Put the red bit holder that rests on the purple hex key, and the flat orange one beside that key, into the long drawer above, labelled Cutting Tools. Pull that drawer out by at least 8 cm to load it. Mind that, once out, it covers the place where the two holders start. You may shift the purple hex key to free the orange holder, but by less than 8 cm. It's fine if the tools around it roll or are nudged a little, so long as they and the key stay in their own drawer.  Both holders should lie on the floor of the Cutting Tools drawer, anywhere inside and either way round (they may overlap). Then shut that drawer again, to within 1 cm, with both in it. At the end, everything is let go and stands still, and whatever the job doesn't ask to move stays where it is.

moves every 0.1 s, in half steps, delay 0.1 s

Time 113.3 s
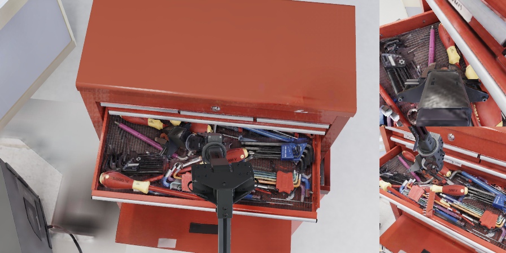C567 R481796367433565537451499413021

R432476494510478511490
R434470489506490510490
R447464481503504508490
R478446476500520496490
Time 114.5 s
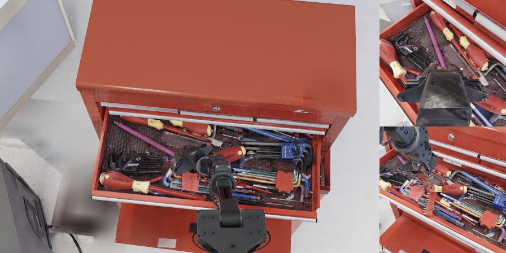C567 R496783350457575549422496437021

R655500459496592494490
R614516466496574500490
R569526475495548506490
R531532486497522505490
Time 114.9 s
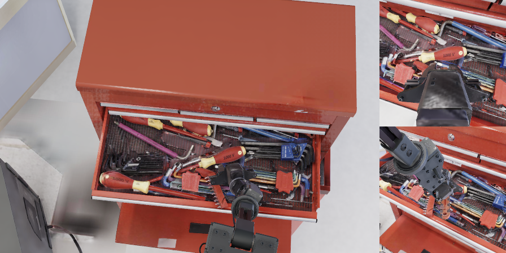C567 R520785343486579560402497482021

R513536491500504500490
R504522495
R504510497
R504498500502502501514
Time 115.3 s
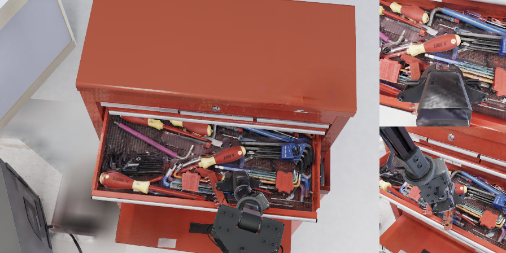C567 R523791341489580559401497486021

R502496501502502501513
R502494501502502501511
R502494501
R502494501
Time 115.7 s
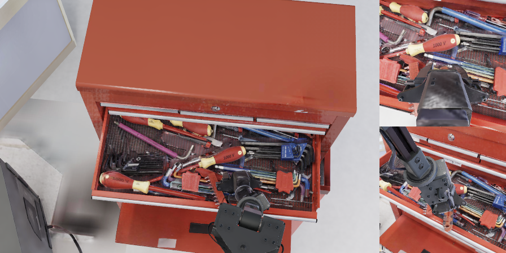C567 R523792341489580559401496486033

R502492501
R501492503
R502496501
hold
hold
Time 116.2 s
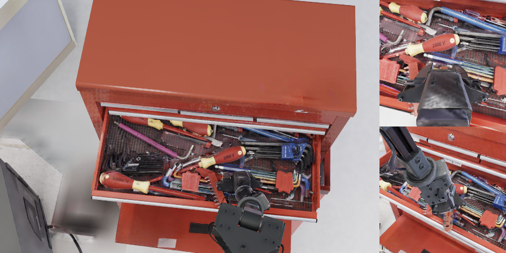C567 R523792341489580559401496487033

hold
hold
R502470505503502499490
R505444509504502500489
R502442514504482473493
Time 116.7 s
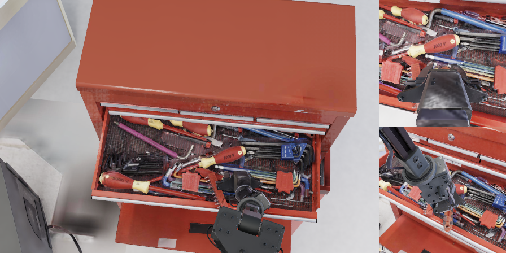C567 R523789341487580559401493489026

R499456517501464452500
R489462528503452433500
R479466534506444418500
R473478529506448423500
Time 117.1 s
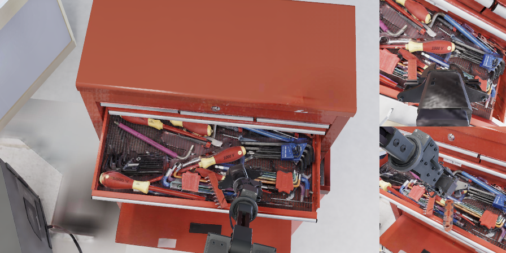C567 R524783342504583555410527466022

R469486527512458448500
R468490529516452443500
R469488536526446432500
R464490543531444435500
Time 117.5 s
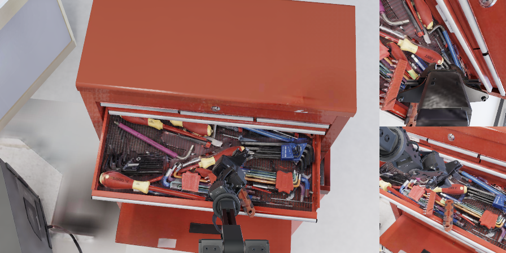C567 R520778348522570568447567448022

R467494542529452452500
R477494544530462465500
R485498541524472478500
R489502537519480487500
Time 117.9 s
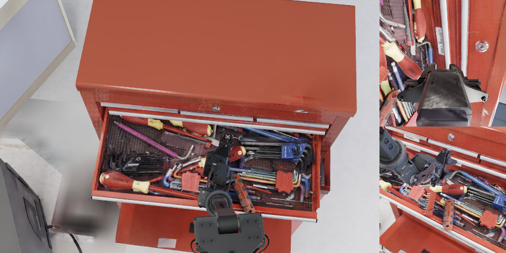C567 R515777355516547587489588454022

R497502539512490493500
R504506537505496498500
R503508539
R504514537500500500500
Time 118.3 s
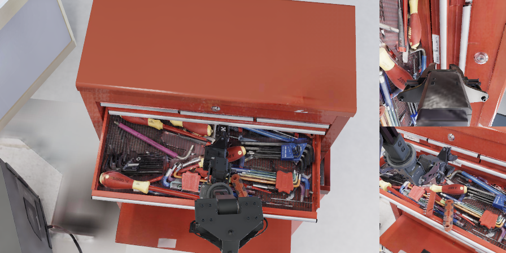C567 R514778362512540591497592460022

R502514532
R501512527
R500510518
R498506513
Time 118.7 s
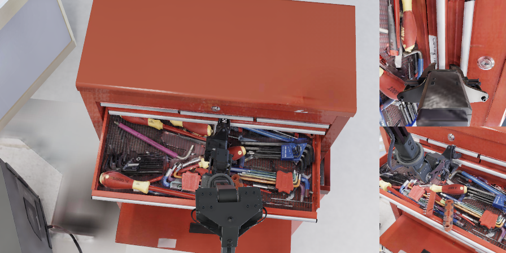C567 R515779367512539591496592461022

R498504508498500499478
R499502506500500500478
R499498506502500501490
R497500505501500503490
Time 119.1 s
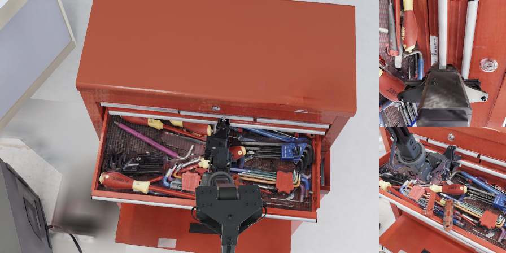C567 R515780367512540591497592460011

R497500505501500503490
R500500504
R497500505
R498500504
R498500504
R498500504
R498500504
R498500504
R498502504
R498500504
R498500504
R498502504
R498500504
R498500504
R494496488
R491494473502498501490
R489494453
R492498432
R490498418
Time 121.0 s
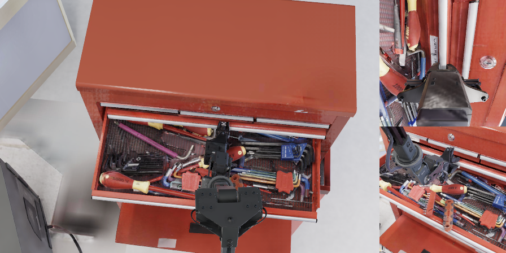C567 R515780363512540591498592460011

R488500413
R488498414
R490498420
R491498436
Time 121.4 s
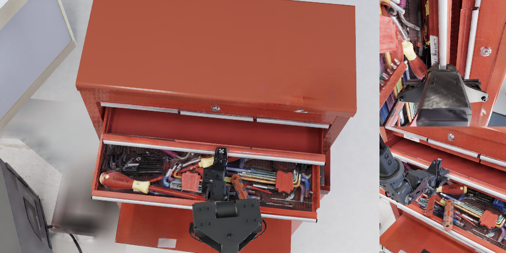C567 R513780348511540591498592460011

R492498452
R494498471
R495498482
R496498489502500501526
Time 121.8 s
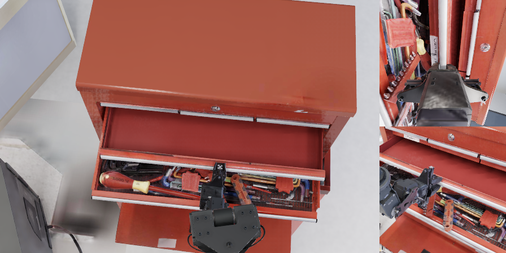C567 R512780340511540591498592460011

R497498492502500501526
R496498494501500498520
R499496497
R496496498
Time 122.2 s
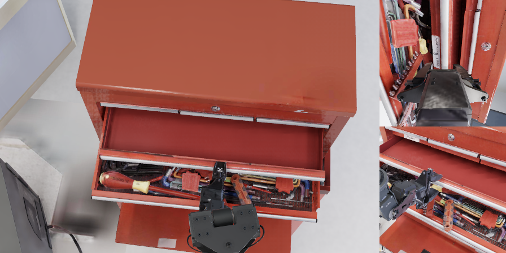C567 R512780339512541591496591459036

hold
hold
hold
hold
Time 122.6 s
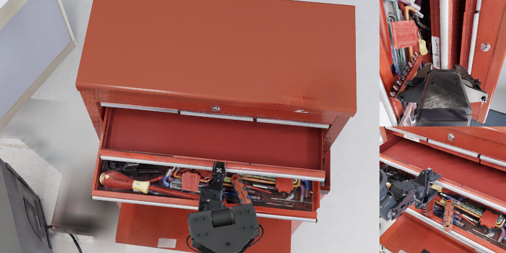C567 R512780339512540591497592460036

hold
hold
R502496481
R504492464
R512496470492510512500
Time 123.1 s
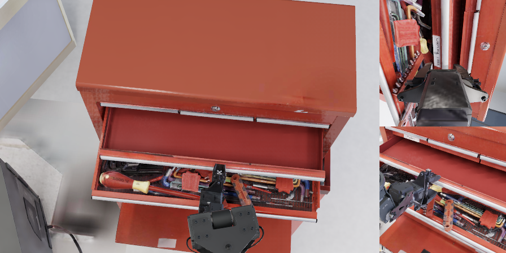C567 R512780336512540591497591460036

R518502486483520521500
R525508494474532536500
R530510497470540550500
R538506500464550561500
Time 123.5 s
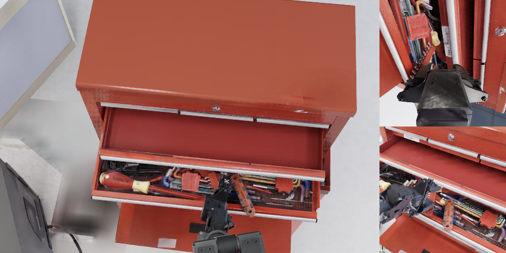C567 R515782331516558580475580446036

R544506501457556566500
R547508500453560571500
R549512499449562571500
R547512500454556564500
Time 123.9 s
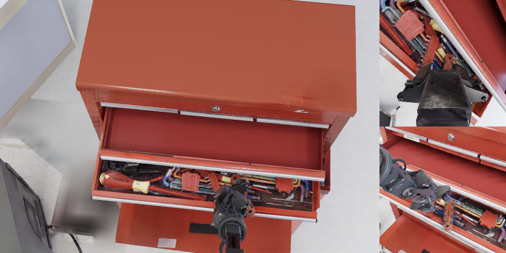C567 R520785331504587549426536443036

R544512496460548556500
R530510497476530533500
R520506501491512509500
R507504499
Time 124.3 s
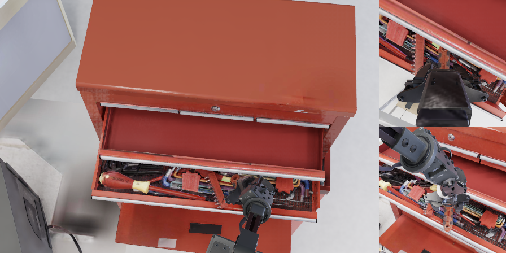C567 R526786331487594531408500461036

R504502500
R504502500
R504502500
hold
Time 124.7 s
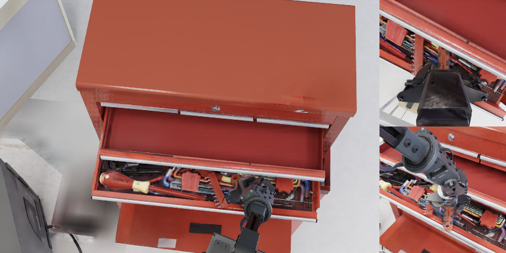C567 R526786331487594530408499461036

hold
hold
hold
R497514507
R496528513503498499500
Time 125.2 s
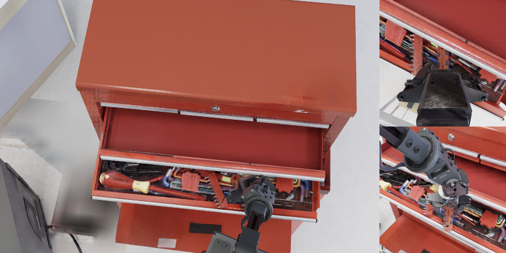C567 R526786331486595530408498462036

R494534513
R494532508
R495520506
R496512505
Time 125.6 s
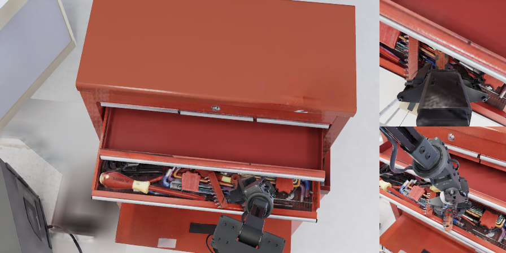C567 R526792333485594529407497463036

R497504505502496496464
R498502504502496496464
R496500503501498498478
R498500504501498498482
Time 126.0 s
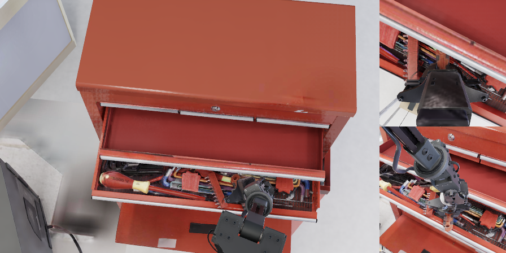C567 R526793333485594529407497463020

R498500504502498496482
R498500504502496496482
hold
hold
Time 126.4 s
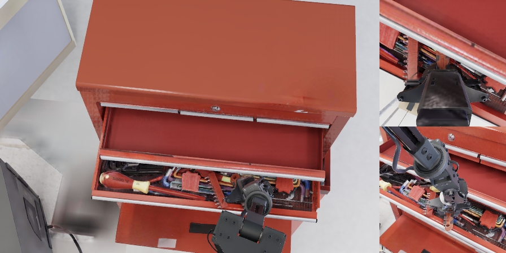C567 R526793333486594530408498462019

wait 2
R500486487499500502490
R499472475
R499454471505464504490
R498442472513424506490
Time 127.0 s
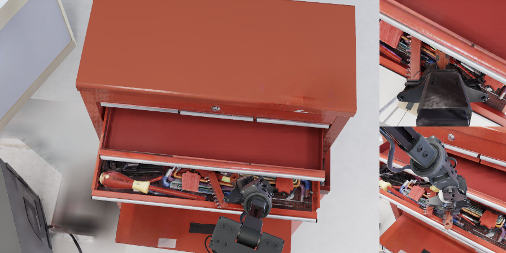C567 R525790332483594529411498455019

R508424484517442506490
R512410494514472507490
R506426529506498501490
R501452558496518498490
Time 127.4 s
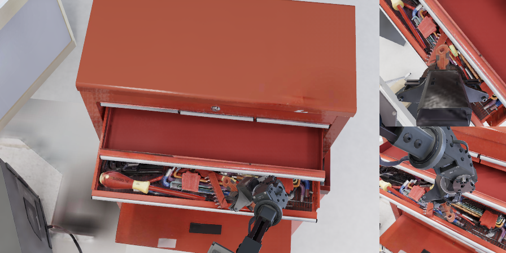C567 R525775330468591528429497429019

R496476598498524499490
R490490624505520498490
R492516614503510499490
R493530594
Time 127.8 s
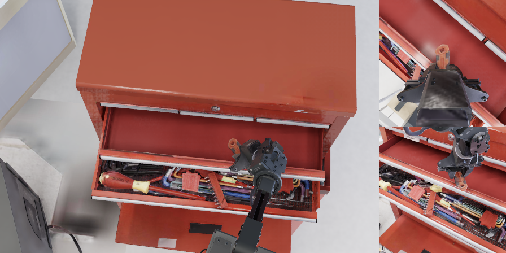C567 R525771349474590534420499440019

R497544558
R497548530
R497548505
R499544497497498501490
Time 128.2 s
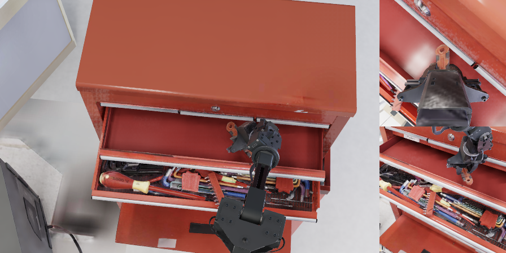C567 R525779359475591533420500440019

R498530495
R498518495
R497508496499502502515
R500504496499502502515
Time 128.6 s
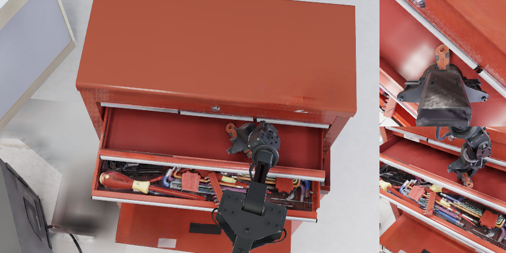C567 R525782360475591533420500439020

R500502496499500502512
R497502496
R498504495
R500502496
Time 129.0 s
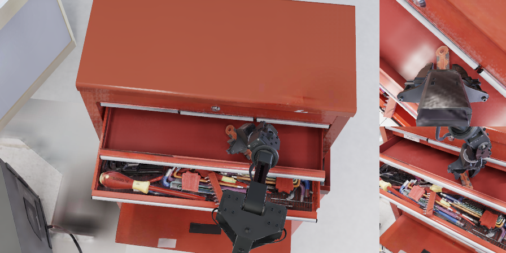C567 R525782360474591533420500439033

hold
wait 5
R501470498500500500505
R501436498501500498505
R489432464
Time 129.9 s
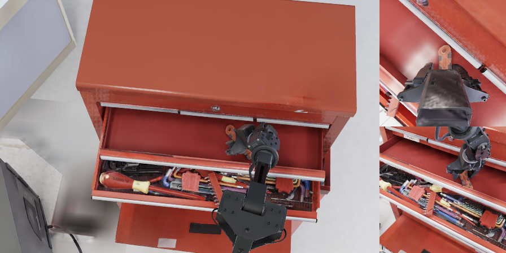C567 R524781359473591531420497440036

R478440430504500497500
R454466405493518497500
R439486400486538493500
R443504420498526490500
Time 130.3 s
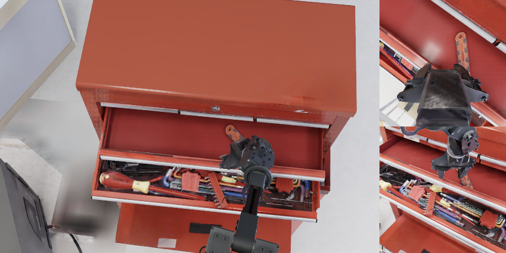C567 R519774345477593529413493452037

R458514440510512489500
R484548455503512495500
R493574468495510497500
R500552482494506499500
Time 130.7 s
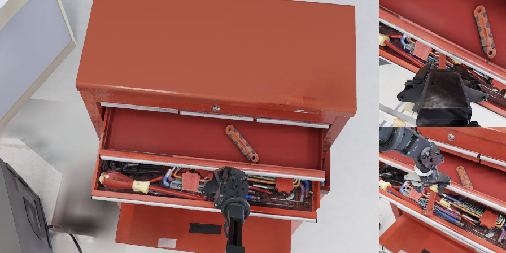C567 R513780333486593533407499464037

R498524490494500499500
hold
hold
hold
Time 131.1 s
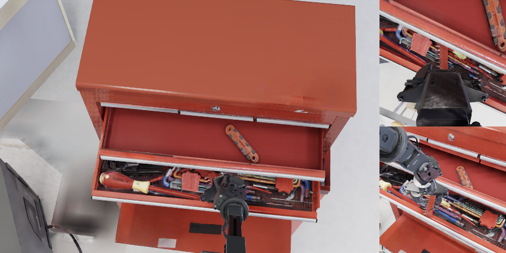C567 R513784331487594530406498465037

R498512508
R497526512502500501500
R495532511
R496528513
R498518510
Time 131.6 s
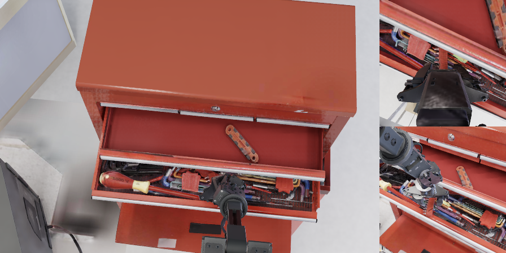C567 R512790333486594530406498465037

R497512505501500498500
R499502506503500499463
R497500505500500500463
R499498502500500500477
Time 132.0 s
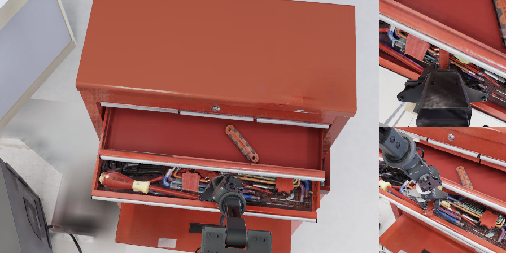C567 R512791333487594530406498465023

R499498502500500500479
R498498504500500500479
R498498504500500500479
hold
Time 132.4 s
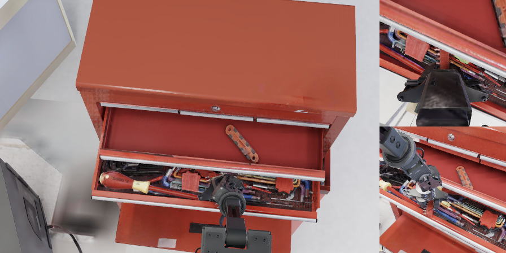C567 R512791333487594530406498466022

hold
hold
hold
hold
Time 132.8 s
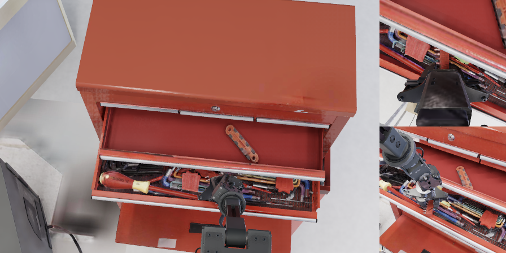C567 R512791334487594530406498466022

hold
R499486488
R500472478499498502490
R498462477504462502490
R501456483509428500490
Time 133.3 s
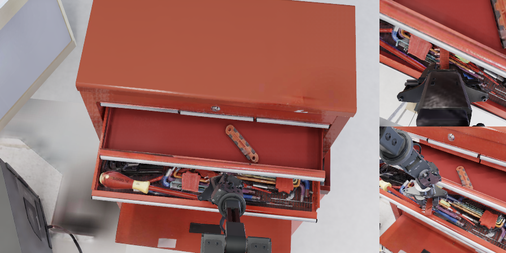C567 R511788332485595529409499458022

R505444489510444507490
R508432497510464511490
R501426525509490504490
R495432542503510499490
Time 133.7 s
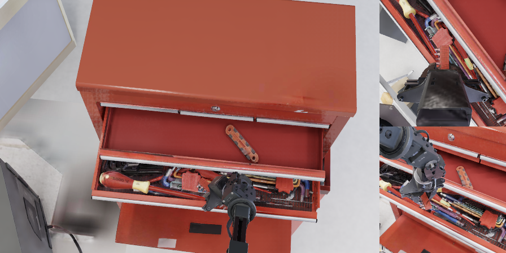C567 R510779329471593522431496427022

R486460586502520496490
R478486620503528499490
R480514617504516502490
R485532597
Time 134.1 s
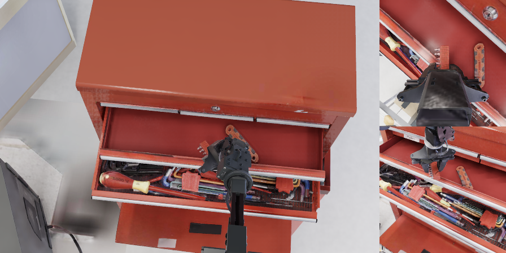C567 R509771347476592529420498440022

R492544558
R498550532
R499550506
R498544499497500501490
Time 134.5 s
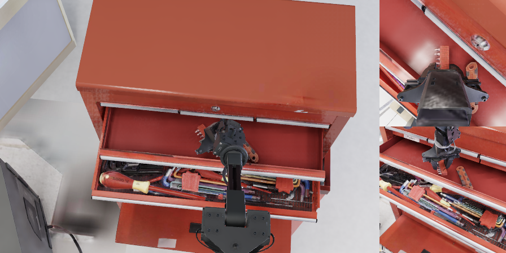C567 R508779358477593529420499440022

R498528495
R500516496
R499508497499500502514
R498504499501500503512
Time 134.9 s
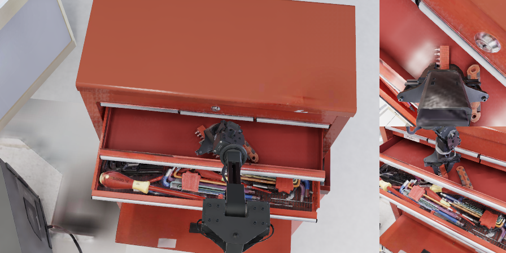C567 R508782359477593529420499440023

R499502497501500503510
R500502496
R502504496
hold
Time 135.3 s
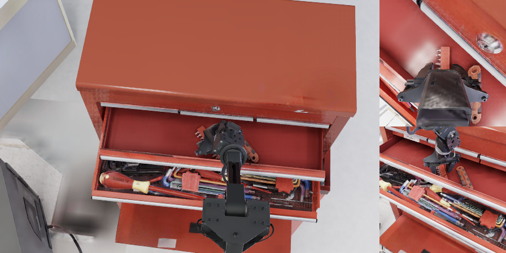C567 R508782359476592529421498439033

hold
hold
hold
hold
